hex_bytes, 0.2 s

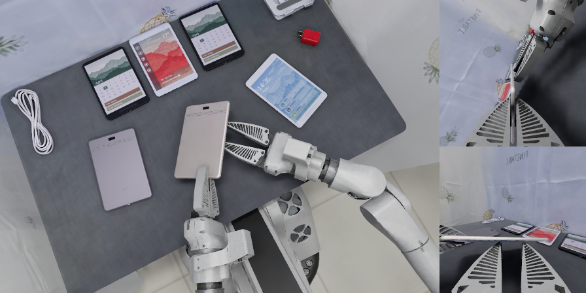R 15 693 170, -92 15 37, 37 0 93, 39. L -34 679 75, -6 26 96, 46 86 -21, 8. Base. Camera 774, 0 98 20, 100 0 0

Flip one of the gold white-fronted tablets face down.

7BC8AC7017FC80D7FFAA37F68208457B57D49D0FFF800800800
